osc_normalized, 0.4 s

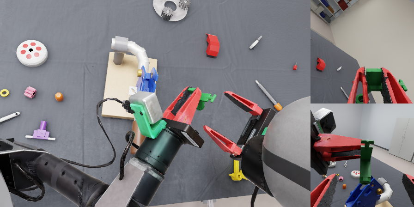R 258 -30 321, 61 79 6, 78 -61 13, 73. L 288 30 341, 80 -60 10, -41 -41 81, 16. Camera 153 198 700, 31 -25 -92, -10 -97 24

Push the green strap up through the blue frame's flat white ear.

[0.013, 0.014, 0.003, -0.002, 0.013, -0.001, 0.25, 0.000, 0.000, 0.000, 0.000, 0.000, 0.000, 1.00]
